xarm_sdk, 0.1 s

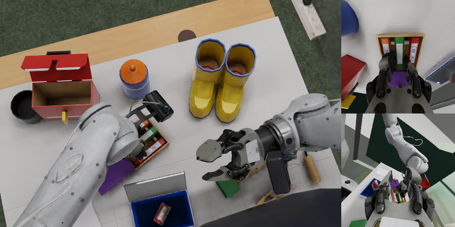R 288 -54 253, -14 98 17, 85 3 52, 36. L 415 58 25, 8 -18 -98, -92 -40 0, 21. Camera 193 38 1048, 26 -7 -96, -28 -96 0
right.set_servo_cartesian([288.0, -53.8, 252.7, 72.3, -57.0, -156.8])
right.set_gripper_position(255)
left.set_servo_cartesian([414.7, 57.8, 24.9, -179.9, -11.1, -66.4])
left.set_gripper_position(148)

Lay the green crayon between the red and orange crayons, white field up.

right.set_servo_cartesian([288.1, -53.9, 252.8, 72.3, -57.0, -156.9])
right.set_gripper_position(259)
left.set_servo_cartesian([414.6, 58.1, 25.8, -179.8, -10.7, -66.5])
left.set_gripper_position(0)
